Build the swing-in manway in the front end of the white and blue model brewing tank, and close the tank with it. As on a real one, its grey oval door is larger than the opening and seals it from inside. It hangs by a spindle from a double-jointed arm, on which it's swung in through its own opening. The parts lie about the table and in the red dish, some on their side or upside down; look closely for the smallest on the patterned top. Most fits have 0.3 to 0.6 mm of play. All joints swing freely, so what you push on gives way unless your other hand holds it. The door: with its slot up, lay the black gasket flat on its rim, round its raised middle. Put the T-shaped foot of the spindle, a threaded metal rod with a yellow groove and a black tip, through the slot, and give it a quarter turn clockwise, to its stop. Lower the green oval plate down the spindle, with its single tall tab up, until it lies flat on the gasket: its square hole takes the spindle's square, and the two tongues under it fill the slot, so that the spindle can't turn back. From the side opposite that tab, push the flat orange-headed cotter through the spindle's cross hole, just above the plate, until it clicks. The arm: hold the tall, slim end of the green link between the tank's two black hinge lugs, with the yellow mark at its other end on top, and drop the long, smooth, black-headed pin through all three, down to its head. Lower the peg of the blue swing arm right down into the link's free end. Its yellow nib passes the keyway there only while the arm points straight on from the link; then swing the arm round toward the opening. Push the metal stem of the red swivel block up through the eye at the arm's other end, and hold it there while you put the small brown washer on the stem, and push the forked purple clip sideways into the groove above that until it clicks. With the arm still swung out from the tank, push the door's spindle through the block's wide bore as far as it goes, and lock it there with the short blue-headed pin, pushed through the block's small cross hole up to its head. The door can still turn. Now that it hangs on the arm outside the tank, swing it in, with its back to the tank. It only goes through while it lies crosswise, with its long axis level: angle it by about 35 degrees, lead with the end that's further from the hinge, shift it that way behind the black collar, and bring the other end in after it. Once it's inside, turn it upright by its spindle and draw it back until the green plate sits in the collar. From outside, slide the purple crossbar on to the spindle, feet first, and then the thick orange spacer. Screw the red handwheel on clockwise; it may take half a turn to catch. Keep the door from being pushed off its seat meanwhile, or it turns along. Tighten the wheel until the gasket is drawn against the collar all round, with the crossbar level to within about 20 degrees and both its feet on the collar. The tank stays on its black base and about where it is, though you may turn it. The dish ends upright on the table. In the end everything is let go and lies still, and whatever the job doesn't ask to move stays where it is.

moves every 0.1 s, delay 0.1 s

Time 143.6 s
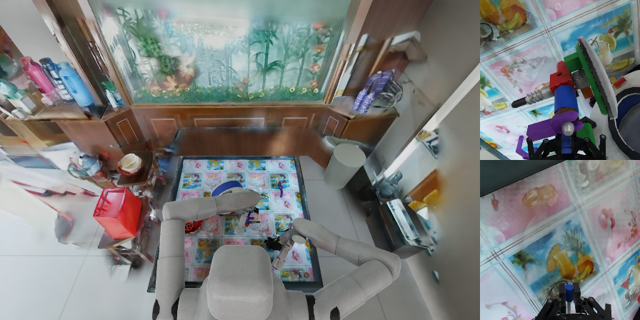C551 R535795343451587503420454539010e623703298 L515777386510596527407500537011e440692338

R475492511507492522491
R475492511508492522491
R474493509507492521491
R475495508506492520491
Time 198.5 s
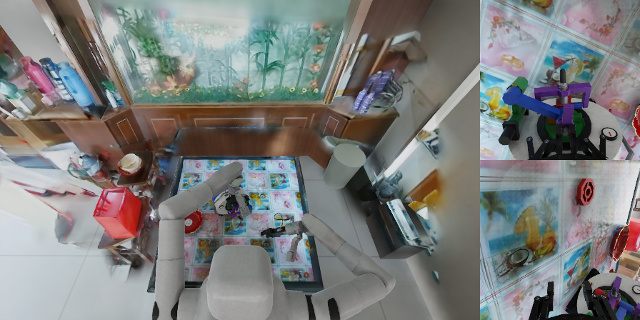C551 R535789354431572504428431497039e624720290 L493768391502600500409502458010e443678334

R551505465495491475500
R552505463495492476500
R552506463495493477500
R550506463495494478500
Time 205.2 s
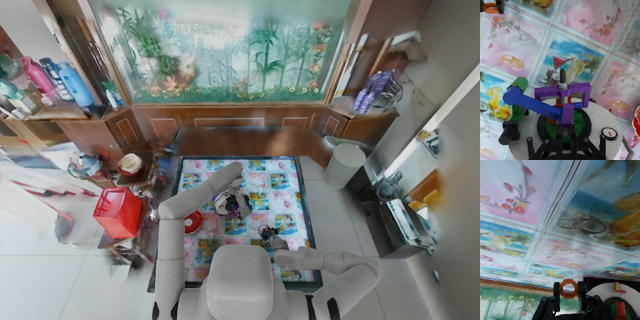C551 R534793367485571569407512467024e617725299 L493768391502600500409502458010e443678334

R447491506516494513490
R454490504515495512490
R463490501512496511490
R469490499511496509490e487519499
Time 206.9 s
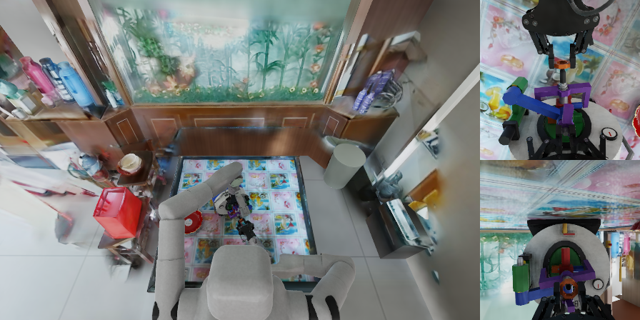C551 R502783375461534585409501458024e604740305 L493768391502600500409502458010e443678334

R496499507
R497498507
R496498507
R496498508
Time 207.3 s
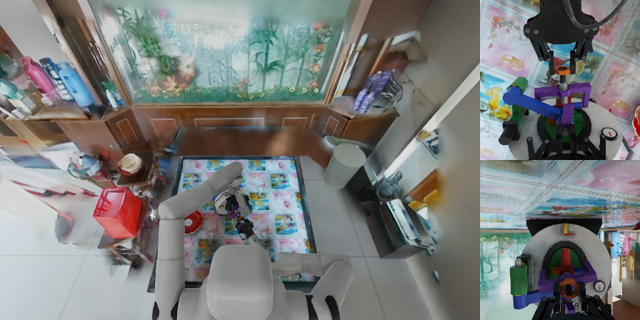C551 R501783377461534585409501458024e602741306 L493768391502600500409502458010e443678334

R496498507
R496498507
R496498507
R497498506
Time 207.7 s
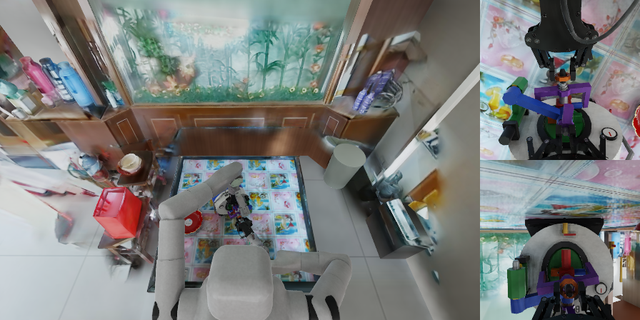C551 R500783379461534585409501458024e601741307 L493768391502600500409502458010e443678334

R498499504
R497499503
R498498503
R499498503
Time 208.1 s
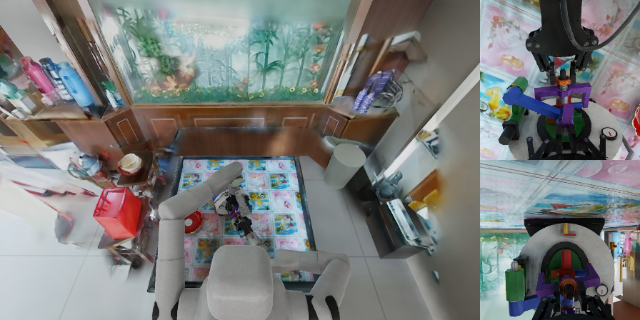C551 R499783380461534585409501458024e600741308 L493768391502600501409502458010e443678334

R499497504
R500500500
hold
hold
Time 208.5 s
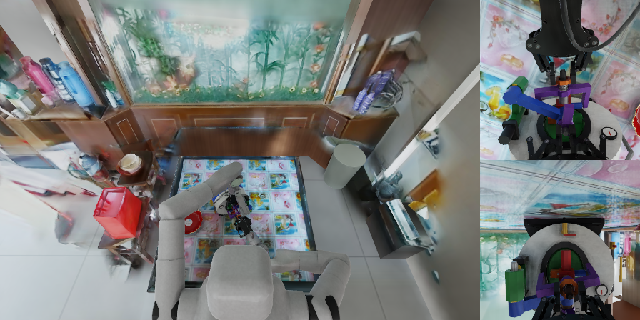C551 R499783380460534585409501458024e600741308 L493768391502600501409502458010e443678334

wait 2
R501500499
R502499498
R501499499501501501490
R500499501
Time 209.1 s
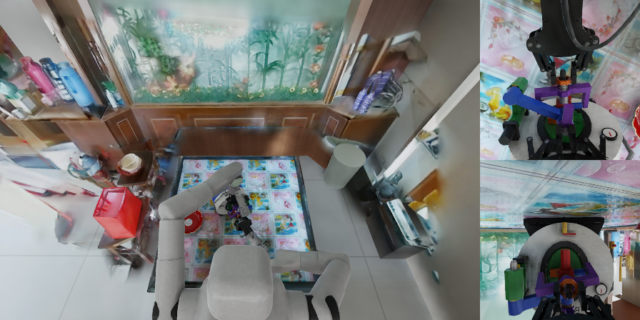C551 R499783380461533586409501458024e600741308 L493768391502600500409502458010e443678334

R499501502
R498500503
R497499505
R496499507
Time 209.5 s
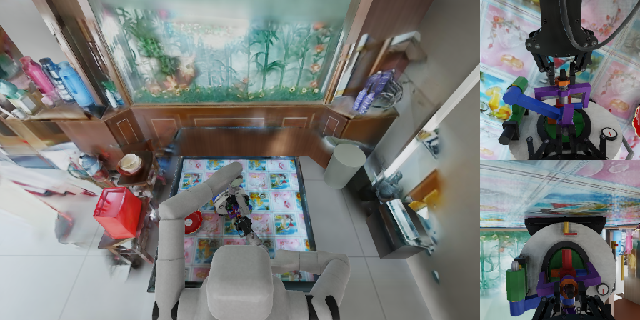C551 R499783381461533586409500459024e600742308 L493768391502600500409502458010e443678334

R497499506
R497499506
R496499506
R497499506
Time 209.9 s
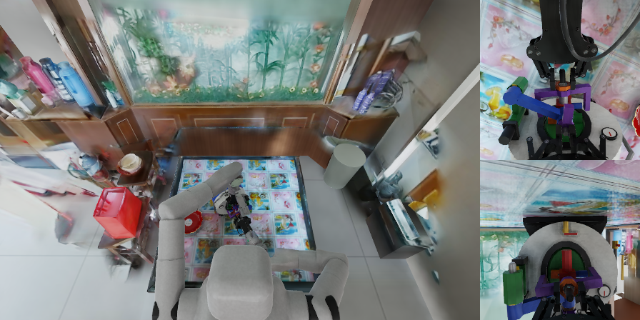C551 R498783383461532586409500459024e599742309 L493768391502600500409502458009e443678334

R497499506
R496499507
R497499507
R498499504
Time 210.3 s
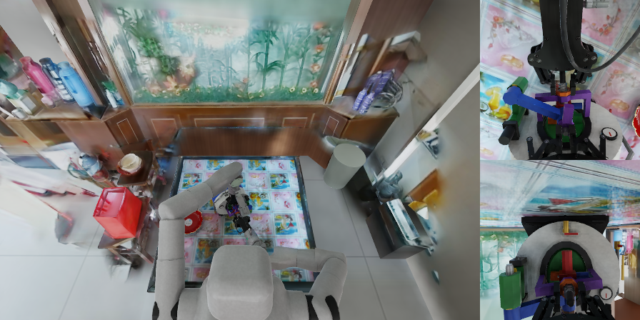C551 R497783385461532586409500459024e598742310 L493768391502600500409502458009e443678334

R499499502
hold
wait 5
R500500500501500500517
R500499499501500500517
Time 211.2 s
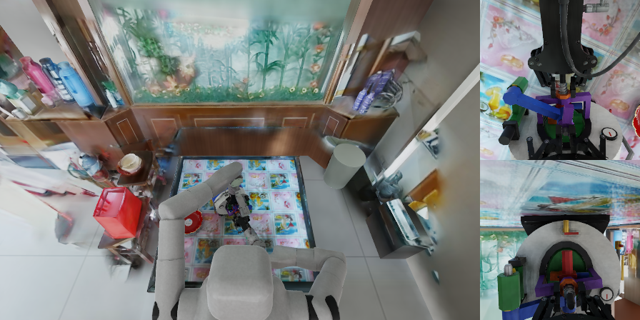C551 R497783386461532586409500459024e597742310 L493768391502600500409502458009e443678334

R500500499500500500514
hold
R504498492
R507495484
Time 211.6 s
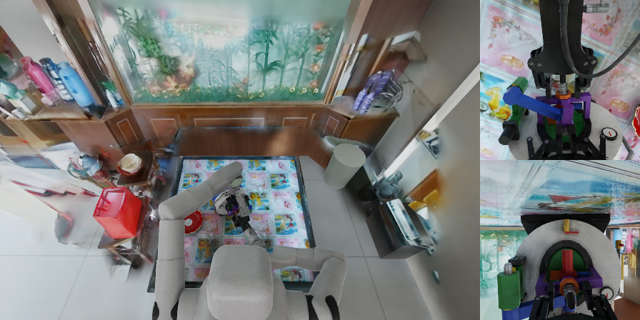C551 R497782386461532586409501459039e598742310 L493768391502600500409502458009e443678334

R510496481
R511497480
R508501479497497496500
R505505478495493491500
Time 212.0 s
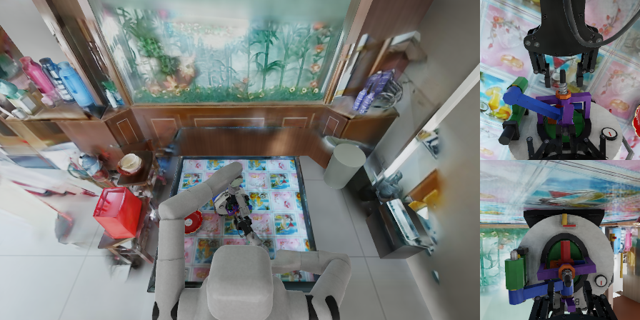C551 R499780378460533586409501458039e602740308 L493768391502600500409502458009e443678334

R502506477492488486531
R501507475490485483531
R500505475490484482520
R499505476491485482505
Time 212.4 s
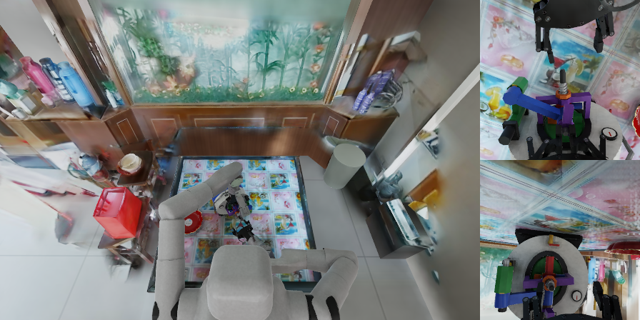C551 R499785367455554571420511441067e605734309 L493768391502600500409502458010e443678334

R498504476491484483500
R497505475490483483500
R497504476491484482500
R496504476491484482500
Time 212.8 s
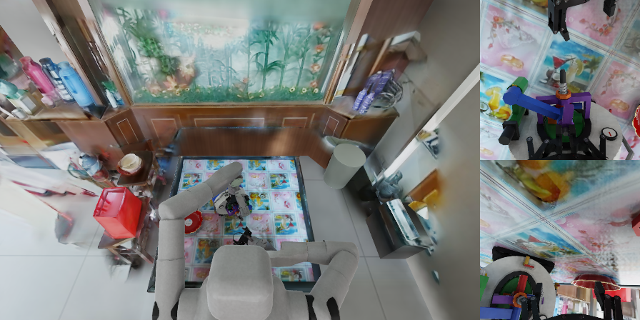C551 R499789356458576549440518422070e604727315 L493768391502600500409502458010e443678334

R495505476490484483500
R495505477490484483500
R495505478491484483500
R496506478491484483500e463470528
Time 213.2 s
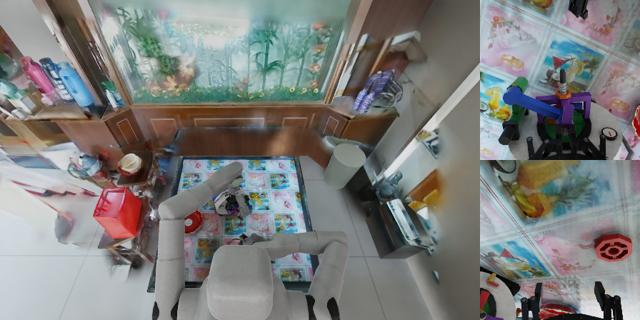C551 R498792345471592526465515408070e594721325 L493768391502600500409502458010e443678334

R496506480492486485500e463466525
R498503487495487486500
R498504487495489488500
R498504487495490490500e464465513
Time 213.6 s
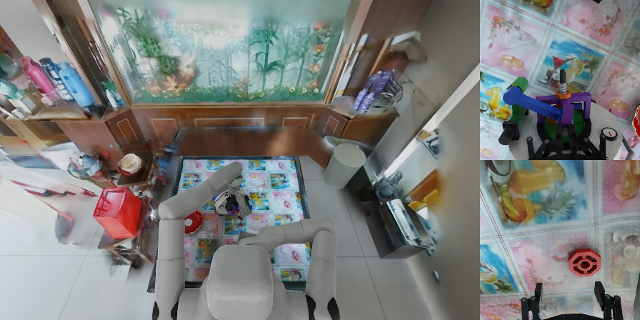C551 R497795336487599509486507401070e581711334 L493768391502600500409502458010e443678334

R499503492496492491500e468467510
R500502497498493492500
R500502497499495495500
R500502496499497496500e482481502
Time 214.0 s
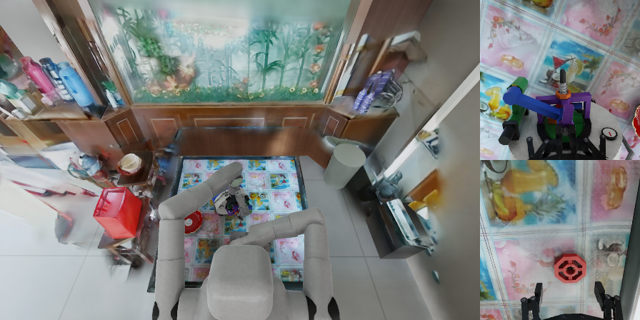C551 R497796331498600501497501400070e570702338 L493768391502600500409502458010e443678334

R500501498e487483501
R500499503
hold
hold
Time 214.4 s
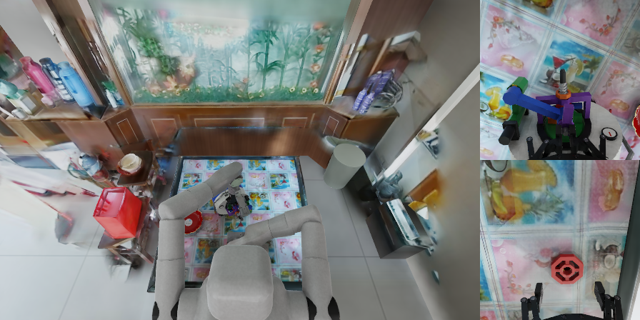C551 R496796330501600500499500400070e565698338 L493768391502600500409502458010e443678334

hold
R500511500
R499518500
R500520497e489496500
R500514497e487487500
